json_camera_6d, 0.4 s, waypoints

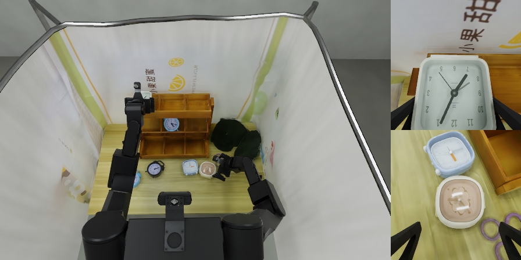R 120 220 1361, -60 24 76, 29 -82 49, 99. L -253 -131 1130, -4 -30 95, 100 0 4, 83. Camera 1355, 3 -52 -85
{"right": {"position": [0.120, 0.220, 1.361], "rotation": [-0.741, -0.519, -0.425, 0.292, -0.820, 0.492], "gripper": 0.099}, "left": {"position": [-0.253, -0.131, 1.130], "rotation": [0.009, -0.954, -0.299, 0.999, -0.003, 0.040], "gripper": 0.083}}

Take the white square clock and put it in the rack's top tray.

{"right": {"position": [0.116, 0.221, 1.367], "rotation": [-0.740, -0.518, -0.429, 0.289, -0.821, 0.492], "gripper": 0.100}, "left": {"position": [-0.248, -0.138, 1.133], "rotation": [0.004, -0.957, -0.289, 1.000, -0.004, 0.029], "gripper": 0.042}}
